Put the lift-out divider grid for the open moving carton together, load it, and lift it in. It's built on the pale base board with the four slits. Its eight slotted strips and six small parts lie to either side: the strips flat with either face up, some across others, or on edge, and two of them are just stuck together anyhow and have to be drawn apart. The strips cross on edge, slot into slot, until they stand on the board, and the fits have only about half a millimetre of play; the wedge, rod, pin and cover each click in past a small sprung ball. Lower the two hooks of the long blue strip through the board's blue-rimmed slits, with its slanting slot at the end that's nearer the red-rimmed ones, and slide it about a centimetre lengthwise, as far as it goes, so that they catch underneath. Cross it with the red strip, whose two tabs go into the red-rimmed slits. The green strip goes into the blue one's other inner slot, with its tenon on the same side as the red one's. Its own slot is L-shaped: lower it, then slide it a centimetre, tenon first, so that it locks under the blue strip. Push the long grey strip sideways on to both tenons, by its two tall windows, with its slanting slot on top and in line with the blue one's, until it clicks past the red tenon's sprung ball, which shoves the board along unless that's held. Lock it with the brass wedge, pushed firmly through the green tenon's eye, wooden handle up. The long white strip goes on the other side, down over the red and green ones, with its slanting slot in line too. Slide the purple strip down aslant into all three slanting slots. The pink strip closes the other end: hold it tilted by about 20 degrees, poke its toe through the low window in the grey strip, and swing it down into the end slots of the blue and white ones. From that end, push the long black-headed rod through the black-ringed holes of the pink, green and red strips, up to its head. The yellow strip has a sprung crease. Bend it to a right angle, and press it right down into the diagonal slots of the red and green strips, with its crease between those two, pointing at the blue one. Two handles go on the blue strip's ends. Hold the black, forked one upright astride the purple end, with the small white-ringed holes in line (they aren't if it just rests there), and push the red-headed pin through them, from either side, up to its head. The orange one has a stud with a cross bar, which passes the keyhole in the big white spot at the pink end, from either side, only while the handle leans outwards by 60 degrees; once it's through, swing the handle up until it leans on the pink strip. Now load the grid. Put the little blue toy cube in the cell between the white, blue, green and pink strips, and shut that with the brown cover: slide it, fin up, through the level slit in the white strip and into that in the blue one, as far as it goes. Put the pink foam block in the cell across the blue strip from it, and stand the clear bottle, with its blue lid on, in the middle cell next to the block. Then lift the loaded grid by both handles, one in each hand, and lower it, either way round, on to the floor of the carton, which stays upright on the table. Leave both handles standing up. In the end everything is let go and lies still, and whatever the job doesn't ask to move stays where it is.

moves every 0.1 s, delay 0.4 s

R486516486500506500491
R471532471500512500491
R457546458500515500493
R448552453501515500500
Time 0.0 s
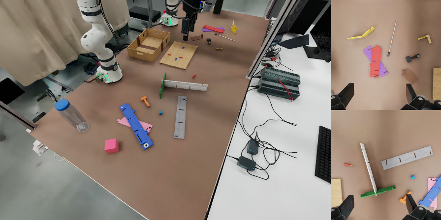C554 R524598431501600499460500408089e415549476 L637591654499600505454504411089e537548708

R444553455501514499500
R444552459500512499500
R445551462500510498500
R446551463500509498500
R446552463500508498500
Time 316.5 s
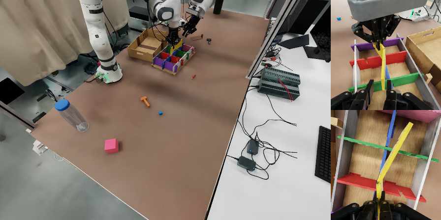C554 R510679541499600501595501469007e417550501 L534668568443564449433499574026e535553688

R506504498
R503503499
L500498501
hold
R498498501
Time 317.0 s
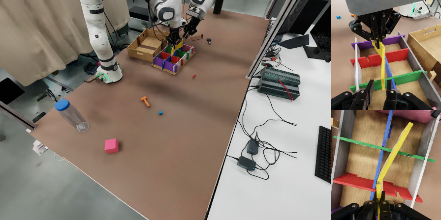C554 R512680540500600500595500469007e418550501 L535671567443565449433500574026e536555686

R498498500
R498498500
R498498500
R498498499
R498498499
R498498499
R498498499
R498498499 L493508495
R498498499 L486517489
R498499500 L484522486
L483524484
L487520484
L491515484
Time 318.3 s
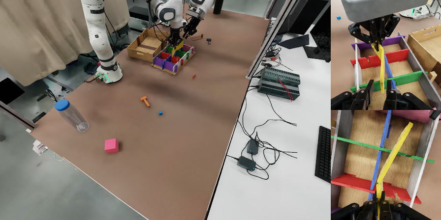C554 R513680540500600500595500469007e420551501 L534671566443565449433500575026e537555685

L495510486498498502500
L498506488498498502500
L499504489498498502500
L499503490
L499503490
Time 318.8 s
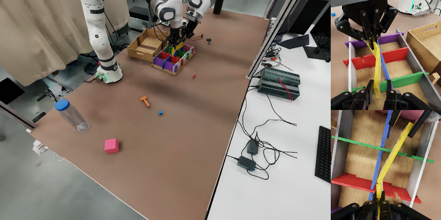C554 R513680540500600500595500469007e419551501 L529677564443566451434500575026e538557682

L499503491
L499504492
L499504494
L500502497
hold
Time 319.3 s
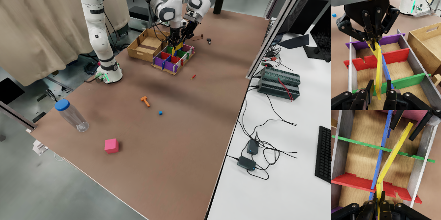C554 R513680540499600500595500469007e419551501 L529677563443565449433500575026e539558681

hold
L502499501
L501499502
hold
L500499502
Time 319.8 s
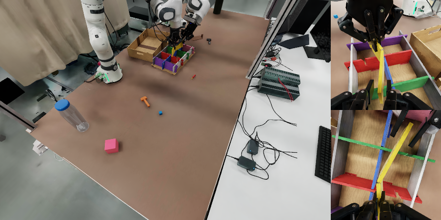C554 R512680540500600500595500469007e419551501 L529678561443564448433500574026e540559680

L499499502
L499499502
L499499502
L500499502
L498498501
L497497501
L497497501
L498497501
L498498502
L499498502
L499499502
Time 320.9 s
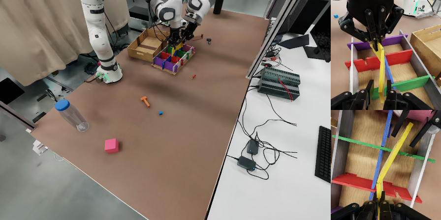C554 R512680540500600500595500469007e419551501 L529678561443564448433500574026e539559680

L499499502
L499500502
L499500502
L499500502
hold
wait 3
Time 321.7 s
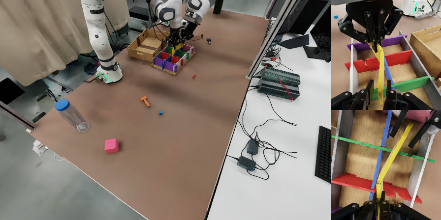C554 R513680540500600500595500469007e419551501 L529678561443564448433500574026e539559680

L500500499500500500474
L500500499500500500474
L500500499500500500476
L500500499500500500486
L500500499500500500493
L500500499500500500493
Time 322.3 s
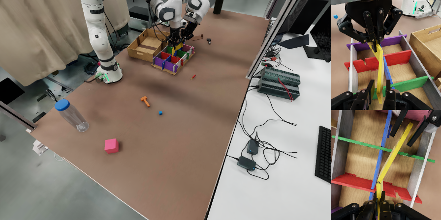C554 R513680540500600500595500469007e419551501 L528678561443564449433500574019e539559680

L500500499500500500494
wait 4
R502500499500496500493 L502500498500504500494
R503500499500492500493 L504500496500508500494
R504501499500488500493 L506501493500512500494
R505502498500485500493 L507502491500515501494
R505503497500484501493 L507504489500516502494
R506504496500483501493 L507505488500516502494
R506504496499482501493 L507506488500516502494
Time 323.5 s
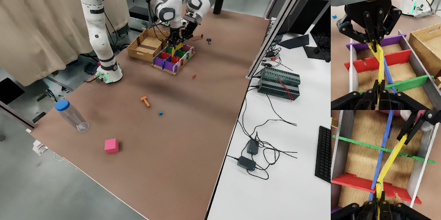C554 R513680541500600500596500473007e419551501 L529677561442565451436501577006e540560679

R507505497499482501493 L508507488501517501494
R508506498499482501493 L508508488501517501493
R508507498499482501493 L509509488501517501494
R509508498499482501493 L509510488501516501494
R509508499499482501493 L509510488501516501494
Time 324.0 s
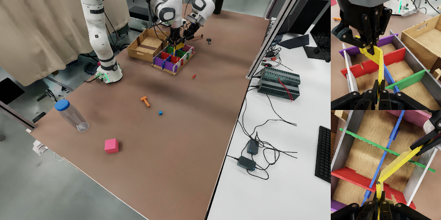C554 R514680540501600501599499489007e419551501 L530677559434565461450501586006e544564676

R510508499499482501493 L508510488501516500494
R510508499500482501493 L508510488501517500494
R509509499500487502493 L508511490501512500494
R508510499500491502493 L507512493501508500494
R507510500500494502493 L506513496501505500494
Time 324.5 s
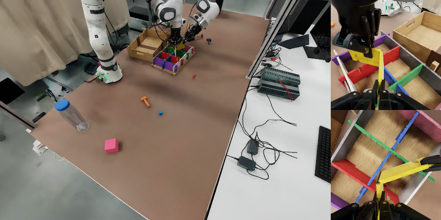C554 R515680540501600500600499509007e420551501 L531677555427564475468501595006e548572670

R506510502500495501493 L506512498501504500494
R506508503500496501493 L506510500501504500494
R506507503500496501493 L506509500501503499494
R506506503500497501493 L506507500501503499494
R506505503500497501493 L506507500
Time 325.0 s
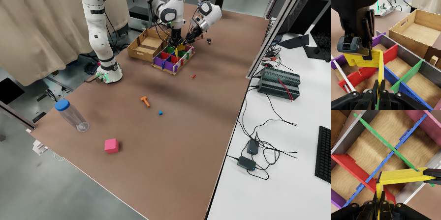C554 R516681539500600500598500518007e422552501 L532679553425564481476500597006e550578666

R506505503500497501493 L506507500
R505505503500497501493 L505507500
R505505502500497501493 L504507500
R503503501 L503505500
R502501501 L502503500
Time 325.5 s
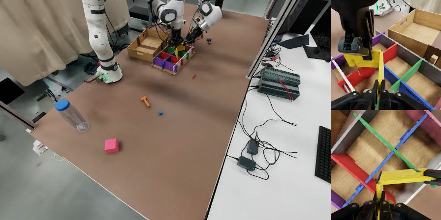C554 R516682539500600500598500518007e422552501 L532679553425564483477500597006e551579665

R500498501
R499497501
R499496501
R499497501
R499497500
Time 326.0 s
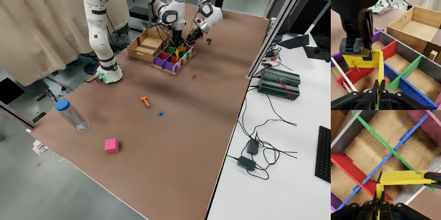C554 R517684540500600500598500521007e424553502 L533681553425564484479499598006e551581664

R499497500
R499497500
R499497500
R499497500
R499497500
R499498500499500501493 L499500500499500500494
hold
R499499500499499502493 L499501500499501501494
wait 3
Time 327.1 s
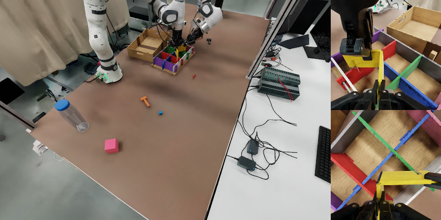C554 R517684540499600500598501521007e425553502 L533681553425565485479500598006e551581664

hold
R501502501
R501502500
R501502500
R501502500
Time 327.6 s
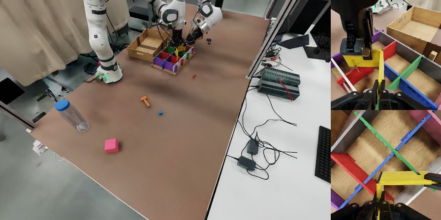C554 R517683540498600499598503521007e425553502 L533681553425564485480500598006e551581664

R502502500
R501502500
hold
hold
hold
L499498499
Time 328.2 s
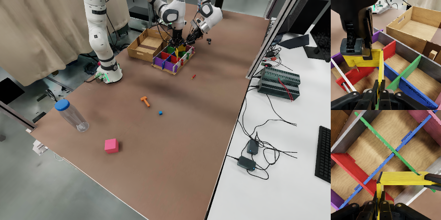C554 R517683540497600499598503522007e425553502 L533681553425564485480500598006e551581664

L499498499
L499499499500500499494
R500501499500498499493 L499500499501500498494
R500504499 L499502499
R500507499 L499505499
R500509499 L500508500
R500512499 L500510500
R500511499 L500509500
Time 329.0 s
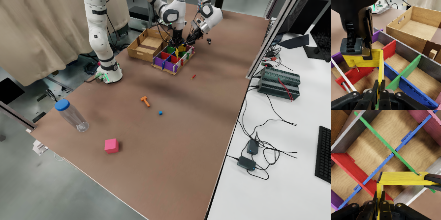C554 R517684540497600499597503523007e425554502 L533682553425564485480500598006e552581664

R500509499 L500508499
R501507499 L501506499
R501506499 L501504499
R501505499 L501503499
R501505499 L501503499
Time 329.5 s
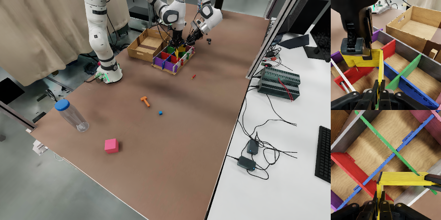C554 R517685540497600499597503523007e426554502 L533683553424563485480500598006e552582663

R501505499 L501503499
R500504499 L500503499
R499503500
R499502500
hold
hold
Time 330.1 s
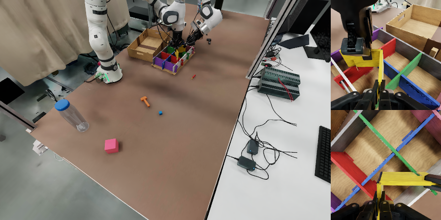C554 R517686540498600499597502524007e426554502 L533684553425564485481500598006e552582663

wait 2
R500503501 L500502501
R500506501 L500505501
R500509501 L500508501
R500511501 L500511501
R500512501500500501493 L500512501
R500512501 L500512501
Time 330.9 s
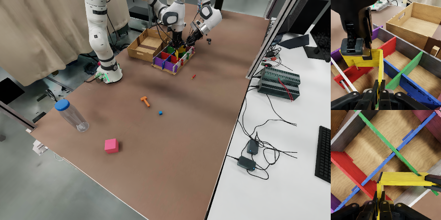C554 R517687540498600499597502524007e427554502 L533685552426565485481500598006e552583663

R500509501 L500509501
R500506501 L500505500
R500503501 L500502500
hold
hold
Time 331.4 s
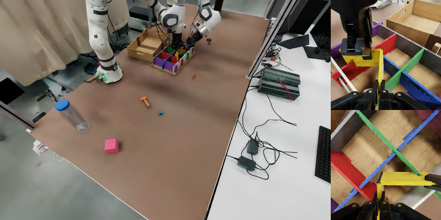C554 R517690540498600499597502524007e428555503 L533688553426566485480499598006e552584662

hold
R500502501500499501493 L500501500500501500494
R500503501 L500502500
R501504501 L501504500
R501506500 L501506500
R501507500 L501506500
R501507500 L502507499
R502505500 L502505499
R501504500 L502503499
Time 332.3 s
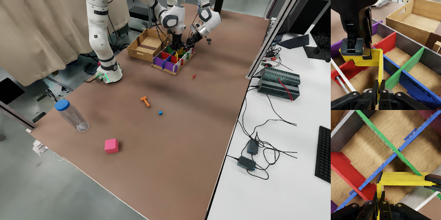C554 R517692540498600499597503524007e429556503 L533690553426566486480499598006e552585662

R501503500 L501503499
R501503500 L501502499
R501502500 L501502500
R501502500
hold
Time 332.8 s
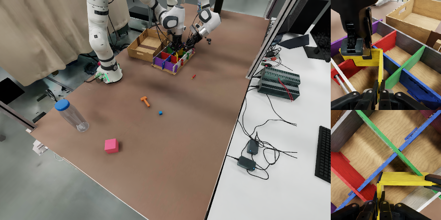C554 R517693540497600499597503524007e430557503 L533691553426566486480499598006e552585661

hold
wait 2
L500498500
L500497500
L500497500501500500516
L500498500501500500516
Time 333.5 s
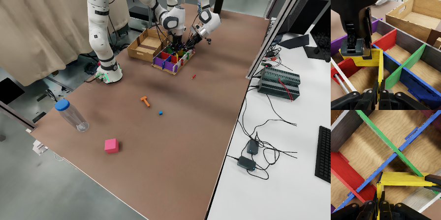C554 R517694540497600499597503525007e431557503 L533692553426566486481499598006e552586661

L500498500501500500515
L500498501501500501506
L499499502
L499500503
L500500502
hold
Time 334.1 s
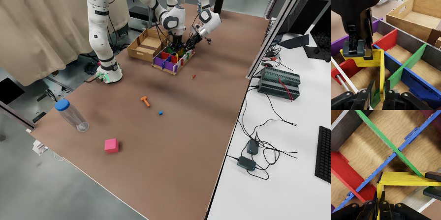C554 R517694540497600499597503525007e431557503 L533692552426566486481500598022e552586661

hold
hold
hold
L507493501
L515486502
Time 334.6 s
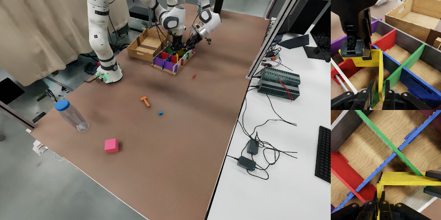C554 R517694540497600499597503525006e431557503 L533692553426566487482499598021e552586661

L522481503
L526477505
R499503500 L519482505
R499506500 L511488505
R499510500 L503493504
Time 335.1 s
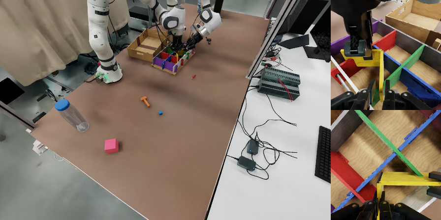C554 R517694540497600499597503525006e431557503 L535690553425565487481498598021e553586661

R499513500 L499496504
R499517500 L498497503
R499520500 L498497503
R500522500 L498499503
R500523500 L498500503
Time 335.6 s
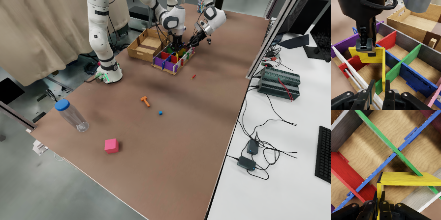C554 R517694540497600499597503525007e431557503 L541686553425565486481499598021e555586663

R500519500 L499501502
R500516500
R500512500
R500511500
R500510500 L501501499
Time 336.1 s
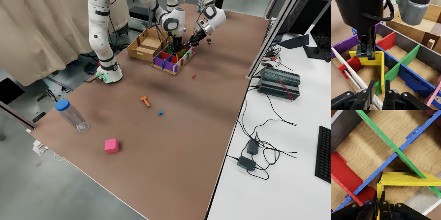C554 R517697540497600499597503525007e432558504 L541685554425565487481498598021e554585663

R500510500 L501501498
R500509500 L501501498
R500507500 L501501498
R500504500 L501501498
R500503500 L501500499
R500503500
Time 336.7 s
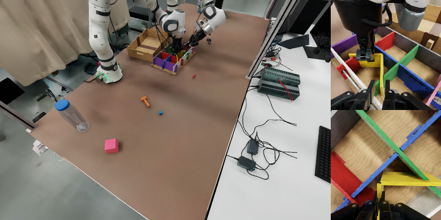C554 R517700540497600499597503525007e433559504 L540685555425565487481498598021e554585663

R500503500
R500503500
R500503500
R500503500
R500503500
R500503500
R500503500
R500503500
R500503500500500500514 L513500517503488496540
R500503500500500500509 L526500535507477491540
R500485500500500500529 L540497559509471490540
R500464499500500500521 L548492578509469491532
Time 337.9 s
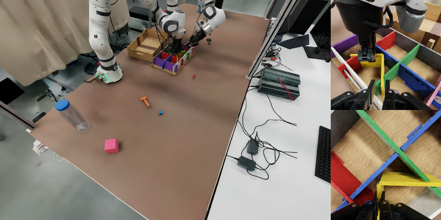C554 R517700540497600499597503525007e434560504 L541685554426566487481498598021e554582665

R492451494499510500518 L552490589508470492523
R481444487498520501511 L552491592507471494514
R476447482497532502500 L550493590506472495505
R473453478496540502500 L548495585504474495500
R475460477496545502500 L548496580502475496500
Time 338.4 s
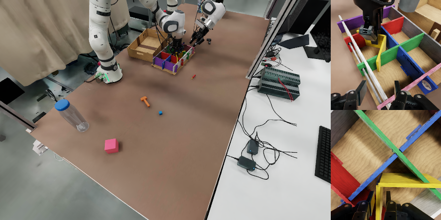C554 R518698541498600500597502524033e432559504 L556687570440575472452495588061e551569676

R477465478496548501500 L548497576501476496500
R481469479496549501500 L550498573500476497500
R484470479495549501500 L552498571499476497500
R488472478495549501500 L553500569497475497500
R491473478495548500500 L554502567496474497500
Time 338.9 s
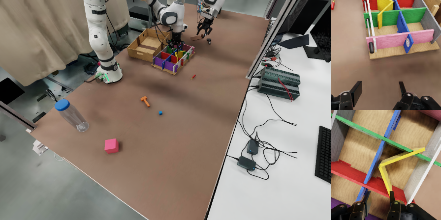C554 R514686535497600497598502482036e424553501 L576687600456581461427493568066e544555692

R495475477494548500500 L551508563495470498500
R498476477493548500500 L549513558494467498500
R502477477493548499500 L532523533494472498500
R506479478493548499500 L516532510495479498500
R509481478493549499500 L506526494497489499500
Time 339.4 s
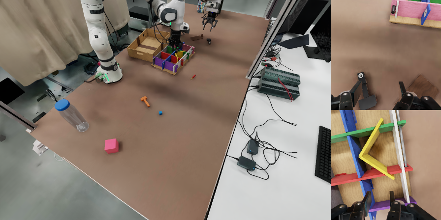C554 R513680527495600494569499428036e420550499 L598689631476583449408496538066e541550703

R511483478493549499500 L503519487498495500500
R515487478492548498500 L505510485
R517490478492548498500 L507503485
R520494479491548498500 L509501485
R521496480491548498500 L509501485
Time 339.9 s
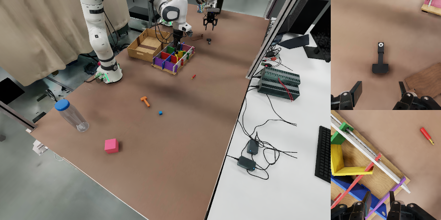C554 R516675518493599490508491401036e420550498 L606697645494581441400499508066e543550705

R523497480491548498500 L507502487
R525498481491548498500 L504503491
R527500481491548497500 L502503496
R528501482491548497500 L501502499
R528503484491548496500
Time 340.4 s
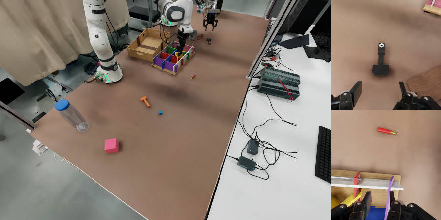C554 R524675510492599486448484416036e425553499 L607697642495580440400499507066e545551704

R529504486491548496500
R529506489492548495500 L500498501
R529507491492548495500 L500498501
R530509493493548495500 L500498501
R530511494493548494500 L500498501
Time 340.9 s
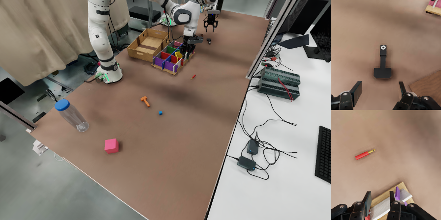C554 R534678502491598481411483457036e433559502 L608699641495580440400499508066e547552703

R531512495492548494500 L500498501
R531514497492548493500 L500498501
R532524498494536495500 L500498501
R532533498497523498500 L500498501
R523525500499513500500 L500498501
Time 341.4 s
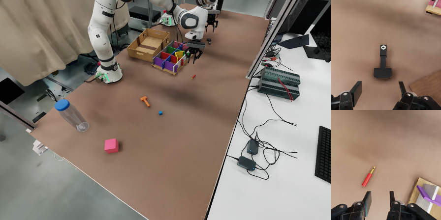C554 R546686496488596476403494523036e444570507 L608699641495580440400499508066e547552703

R514512502501507501500 L500498501
R508498504502505502500 L499499501
R505488506503504501500 L499499502
R502484506503503501500 L499500502
R500485506503503502500 L498500502
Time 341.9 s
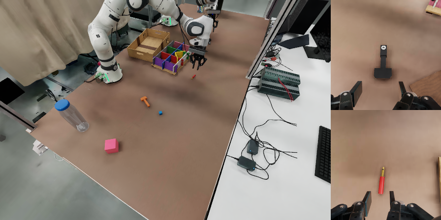C554 R555698493487595473413502550036e453582510 L608699641495580440400500508066e546552703

R498488505503502502500 L498500502
R497493504 L498500502
R497497502 L499500501
R497500500
R497500499
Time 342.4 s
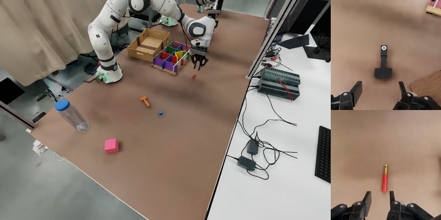C554 R557697494486596474415502553036e455585510 L608698641495580440400500508066e546552703

R498500499
hold
hold
hold
hold
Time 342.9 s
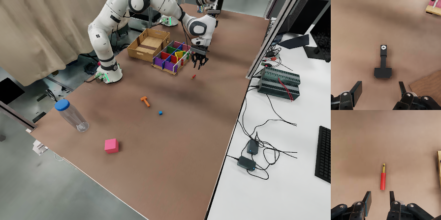C554 R557696494485596476416500554036e455585510 L608698641495580440400500507066e546552703

hold
hold
hold
hold
hold
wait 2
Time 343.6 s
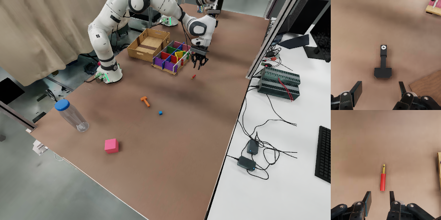C554 R556696494484596476415499553036e455585510 L608698641495580440400500507066e546552703

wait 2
R498517497500502500500 L498513490
R496533493500505500500 L498527480
R495541491500506499500 L497535474
R497544489499507499500 L499540470
R499538490499506499500 L503538474
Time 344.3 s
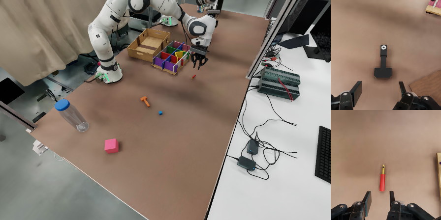C554 R556696494484596476415499553036e455585510 L608698641495580440400500507066e547552703

R501530493499505499500 L505533478
R504522495499504499500 L507526483
R505516497499503499500 L507521486
R506511498499503499500 L506516489
R506509499499503498500 L505512492
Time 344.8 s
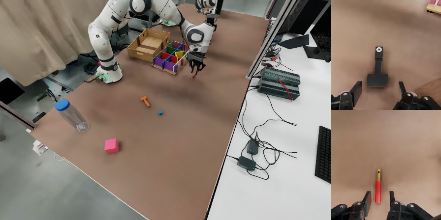C554 R552708491482596478418498557036e456588510 L605706635493579439400498508066e552556699

R506507499499503498500 L505510493
R506507498499502499500 L504509494
R505507498 L504509494
R505507498 L504509494
R505506498 L503509495
